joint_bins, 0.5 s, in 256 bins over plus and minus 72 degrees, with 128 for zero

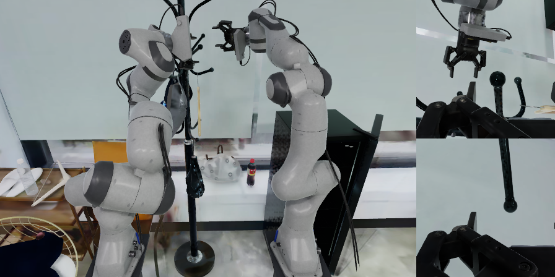R joints 21 9 -11 -79 85 126 -11, 698 -49 1525, 44 90 -7, -22 18 96, 88. L joints 28 -74 -32 -132 -84 127 -60, 346 30 1518, 78 -59 -21, -32 -8 -94, 87. Camera -749 -8 1703, 88 0 -47, -1 -100 -1

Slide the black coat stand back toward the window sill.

128 134 128 136 128 128 129 255 132 128 124 131 127 130 125 255
